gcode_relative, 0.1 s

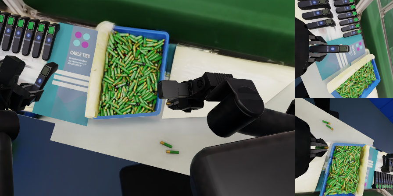R 310 5 111, 5 43 -90, 99 -10 1, 10. L 431 442 104, 34 -31 -89, -67 -74 0, 29. Camera 152 117 941, 22 -4 -97, -18 -98 0

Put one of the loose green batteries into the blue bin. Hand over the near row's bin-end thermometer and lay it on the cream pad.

T1 G91 G1 X8.8 Y11.6 Z0.2 A0.1 B-0.2 C-0.1 S0.0
T2 G91 G1 X-1.4 Y-5.0 Z1.3 A0.0 B0.0 C-2.0 S0.0
